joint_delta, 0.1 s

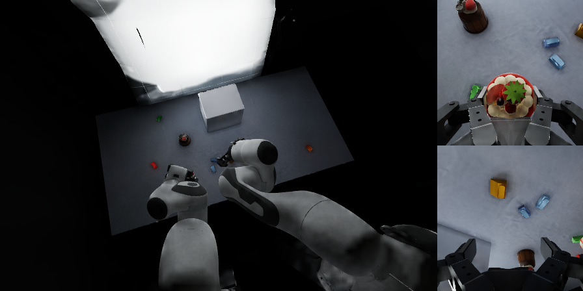R joints 54 26 -24 -120 46 167 94, 596 57 134, 37 24 -90, -54 84 0, 85. L joints 2 17 -4 -135 -76 168 59, 555 254 90, 40 -24 -88, -54 -84 -2, 53. Camera 356 166 1009, 30 -9 -95, -29 -96 0

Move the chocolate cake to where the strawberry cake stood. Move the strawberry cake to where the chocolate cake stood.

R497416479412491512471500 L472516483517492528458460
